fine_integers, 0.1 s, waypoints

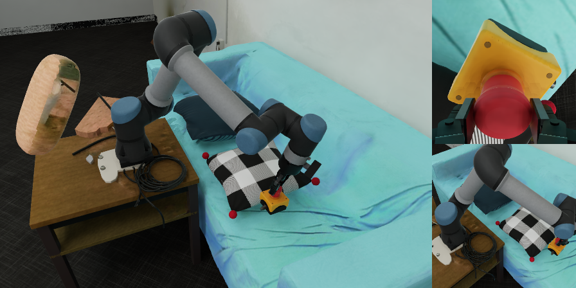R 406 -470 192, -17 23 -96, -86 -52 3, 39. Camera -90 -1119 932, 32 75 -58, 92 -39 0
40635,-47015,19234,-26093,14809,3977,3890

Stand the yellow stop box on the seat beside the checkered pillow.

43283,-50064,17470,-26247,14935,4580,73
